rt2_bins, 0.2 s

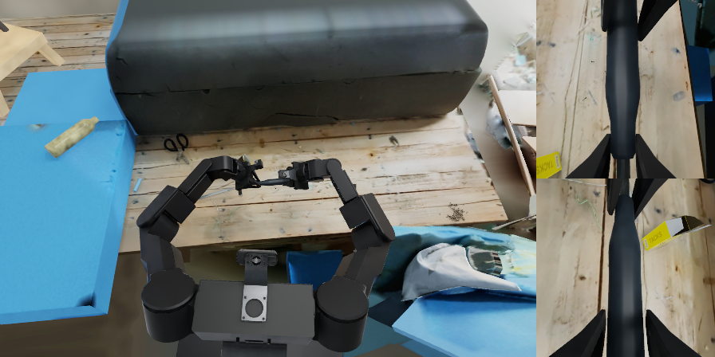R 537 -70 196, 21 62 -75, 92 13 37, 31. L 523 37 186, 9 -66 -75, -99 -14 0, 20. Camera -168 -41 1265, 55 3 -83, 5 -100 0

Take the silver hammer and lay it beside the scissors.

0 129 128 129 128 128 127 102 127 128 126 129 128 128 255
